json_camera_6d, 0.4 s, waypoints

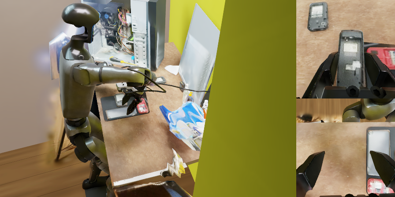R -98 41 1237, -51 82 28, -31 -47 83, 80. L -60 -48 1450, 71 41 57, 23 63 -75, 44. Camera 917, -1 -78 -63
{"right": {"position": [-0.098, 0.041, 1.237], "rotation": [-0.805, -0.334, -0.490, -0.307, -0.473, 0.826], "gripper": 0.080}, "left": {"position": [-0.060, -0.048, 1.450], "rotation": [0.661, -0.663, -0.351, 0.231, 0.625, -0.746], "gripper": 0.044}}

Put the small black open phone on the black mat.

{"right": {"position": [-0.098, 0.041, 1.238], "rotation": [-0.804, -0.335, -0.491, -0.307, -0.474, 0.825], "gripper": 0.081}, "left": {"position": [-0.065, -0.043, 1.451], "rotation": [0.673, -0.656, -0.340, 0.229, 0.623, -0.748], "gripper": 0.033}}
